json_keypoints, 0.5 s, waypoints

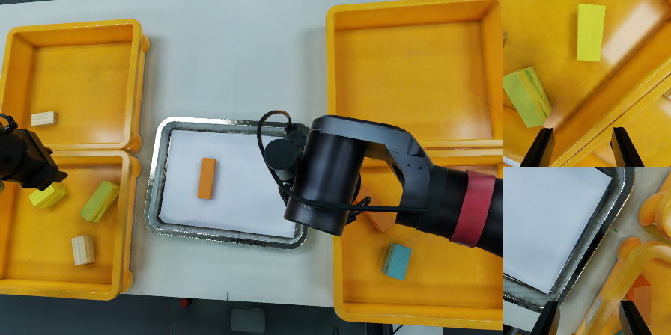R 213 -221 96, 0 1 -100, 42 -91 0, 53. L 264 310 109, 1 0 -100, 76 65 1, 53. Camera 154 -198 720, 17 16 -97, 3 -99 -15
{"right": {"points": [212.3, -221.5, 216.4, 197.1, -187.7, 96.5, 228.1, -254.0, 96.2]}, "left": {"points": [262.8, 309.8, 229.2, 291.4, 333.7, 109.4, 236.3, 286.3, 108.9]}}

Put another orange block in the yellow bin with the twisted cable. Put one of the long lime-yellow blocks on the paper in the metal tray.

{"right": {"points": [193.2, -327.9, 194.8, 171.2, -298.2, 74.9, 215.1, -357.2, 74.8]}, "left": {"points": [199.3, 255.0, 209.1, 221.5, 284.3, 89.0, 177.3, 224.9, 89.2]}}
